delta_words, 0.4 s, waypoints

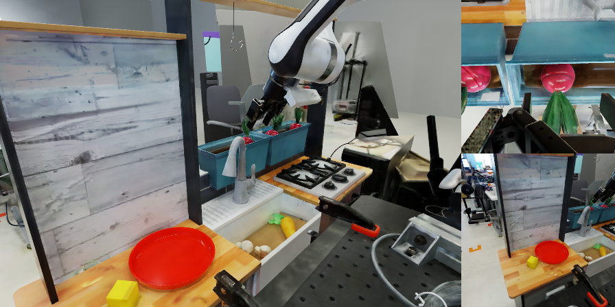R 86 199 827, -36 87 35, -71 -1 -71, 74. Camera 416, 0 34 94, 100 0 0

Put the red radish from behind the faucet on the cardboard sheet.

R left 29 down 70 away 27 tipaway 0 open 1
